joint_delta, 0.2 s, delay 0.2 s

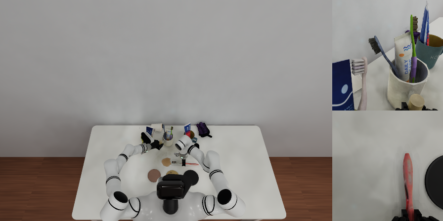R joints 69 116 -125 -34 53 79 138, 360 -118 34, -2 -11 -99, -99 11 1, 14. L joints -50 -103 140 31 33 29 -88, 502 50 76, 47 -58 -67, -78 -63 0, 22. Camera -162 41 1469, 57 -2 -82, -3 -100 1

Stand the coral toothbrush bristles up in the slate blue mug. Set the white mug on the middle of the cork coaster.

R403385526237504552598486 L500510508517503493486478
